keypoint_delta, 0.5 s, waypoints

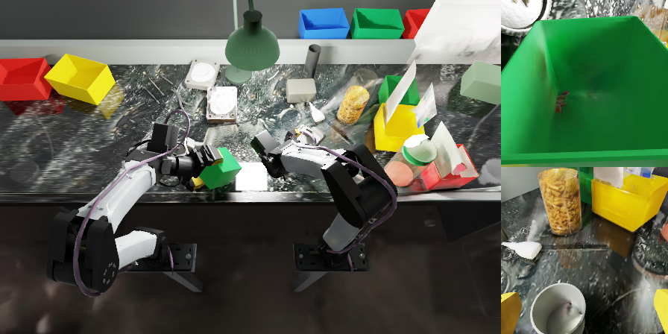R 198 771 491, 72 33 61, 64 1 -77, 94. L -114 774 409, 67 69 26, 59 -71 38, 80. Camera 890, 0 88 48, 100 0 0

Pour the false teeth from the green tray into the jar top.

R500500500497500503503500497 L497510508481524481533466510
